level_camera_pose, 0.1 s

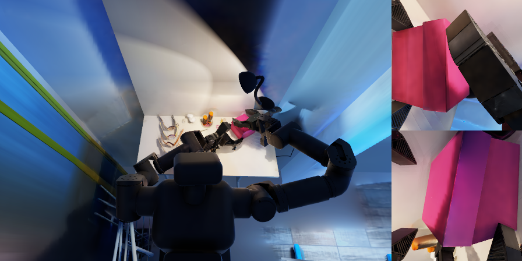R 238 1063 666, -50 56 66, -81 -4 -58, 93. L 244 1156 607, 75 44 49, 54 1 -84, 98. Camera 1173, 0 88 47, 100 0 0
R559766416450556566419496442093 L561789402575544549554501416098

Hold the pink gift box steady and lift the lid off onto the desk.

R561768419446557562419485443103 L561789402575544549554501416093
